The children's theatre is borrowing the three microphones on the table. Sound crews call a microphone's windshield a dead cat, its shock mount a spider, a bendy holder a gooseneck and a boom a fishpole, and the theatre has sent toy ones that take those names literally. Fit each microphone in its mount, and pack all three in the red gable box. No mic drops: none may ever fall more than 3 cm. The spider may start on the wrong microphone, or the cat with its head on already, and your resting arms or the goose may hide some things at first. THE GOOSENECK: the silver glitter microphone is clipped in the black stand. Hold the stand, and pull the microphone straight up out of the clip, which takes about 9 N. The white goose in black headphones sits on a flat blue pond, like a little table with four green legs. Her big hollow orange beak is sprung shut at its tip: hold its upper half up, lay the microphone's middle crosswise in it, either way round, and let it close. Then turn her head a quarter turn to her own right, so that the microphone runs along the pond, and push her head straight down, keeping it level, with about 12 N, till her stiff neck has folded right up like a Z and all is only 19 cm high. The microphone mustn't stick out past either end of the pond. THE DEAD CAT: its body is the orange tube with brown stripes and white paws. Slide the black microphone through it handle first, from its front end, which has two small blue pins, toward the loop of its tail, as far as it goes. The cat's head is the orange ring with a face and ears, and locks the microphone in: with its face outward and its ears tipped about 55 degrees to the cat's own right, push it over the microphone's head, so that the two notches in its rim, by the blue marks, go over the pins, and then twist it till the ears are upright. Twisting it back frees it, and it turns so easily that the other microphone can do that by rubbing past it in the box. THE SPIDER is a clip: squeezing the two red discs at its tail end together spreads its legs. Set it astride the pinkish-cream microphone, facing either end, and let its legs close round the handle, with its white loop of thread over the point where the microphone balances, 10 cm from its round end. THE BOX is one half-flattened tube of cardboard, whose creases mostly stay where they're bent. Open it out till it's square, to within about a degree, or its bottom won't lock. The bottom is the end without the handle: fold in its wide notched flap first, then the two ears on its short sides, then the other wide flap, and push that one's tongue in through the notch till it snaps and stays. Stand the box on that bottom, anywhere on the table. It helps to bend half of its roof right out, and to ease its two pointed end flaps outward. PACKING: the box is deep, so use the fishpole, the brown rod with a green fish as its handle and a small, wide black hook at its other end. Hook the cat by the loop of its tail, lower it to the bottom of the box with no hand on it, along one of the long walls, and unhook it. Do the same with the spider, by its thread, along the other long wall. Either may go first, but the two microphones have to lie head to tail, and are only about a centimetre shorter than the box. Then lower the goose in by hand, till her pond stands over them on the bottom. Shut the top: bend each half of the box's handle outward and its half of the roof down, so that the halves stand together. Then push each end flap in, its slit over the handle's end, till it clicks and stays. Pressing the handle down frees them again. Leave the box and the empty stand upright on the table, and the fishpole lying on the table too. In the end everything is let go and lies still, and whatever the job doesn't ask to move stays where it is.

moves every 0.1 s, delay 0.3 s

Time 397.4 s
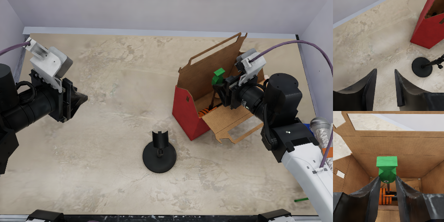C565 R542656345444524579582503557028 L455636326555541573580500440030

R498508495
R499509495497499499490
R499509495497499499490
R499509495497499499490
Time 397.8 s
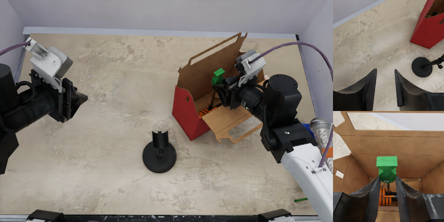C565 R542657345444523580582503557028 L455636326555541573580500440030

R498509495497499499490
R498509495497499499490
R498509495497499499490
R499508495497500499490
R499508495497500499490
R499508495497500499490
R499507496
R499507496
R499507496
R499506496
R499507496
R499506496
R499506496
R499506496
R499506496
R499506496
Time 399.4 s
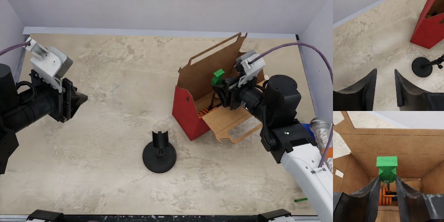C565 R542657345444524579582503557028 L455636326555541573580500440030

R499506496
R499505496
R500504497
hold
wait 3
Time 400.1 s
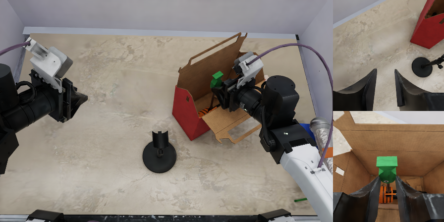C565 R541659344444526579582504557028 L455636326555541573580500440030

R498497505501500500490
R494494510502501501490
R492494513
R490494516
R491495518
R493495518
R495495515
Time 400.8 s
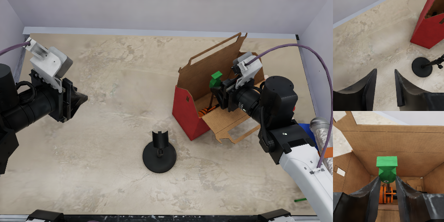C565 R540659344443525579582503558028 L455636326555541573580500440030

R497495512
R498493509
R498492508
R498489506499500501490
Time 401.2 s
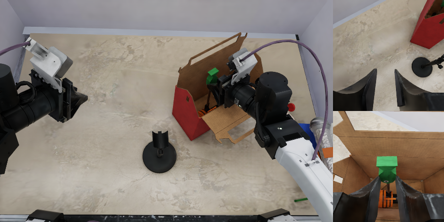C565 R538659347444525579582503557028 L455636326555541573580500440030

R499486504498500501490
R499480504
R499475504
R500473505
R501473505501500501490
